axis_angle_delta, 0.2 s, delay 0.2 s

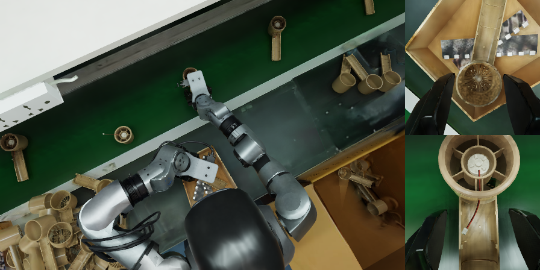R 461 -120 19, 73 -10 -67, -14 -99 -1, 56. L 195 5 98, -20 -25 -95, -71 70 -4, 45. Camera 123 24 819, 21 -11 -97, -44 -90 1

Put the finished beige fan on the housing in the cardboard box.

right rotation: -0.98 -0.08 0.21 0.2; gripper: 5.6
left position: 6.3 5.4 1.0; rotation: -0.09 0.13 0.99 34.0; gripper: 6.9
